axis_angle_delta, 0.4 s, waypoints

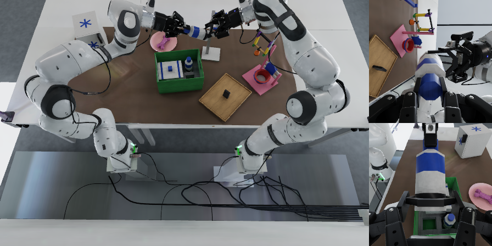R 456 -94 446, -7 87 -48, 100 8 -1, 62. L 447 10 459, 8 -92 -39, 4 -38 92, 29. Camera -310 20 1193, 36 -1 -93, 1 -100 1

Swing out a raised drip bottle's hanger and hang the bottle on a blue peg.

right position: -0.8 -0.3 -0.6; rotation: 0.99 0.11 0.01 23.8; gripper: 2.2
left position: -0.7 1.1 -2.4; rotation: -0.99 -0.13 0.01 18.7; gripper: 0.0
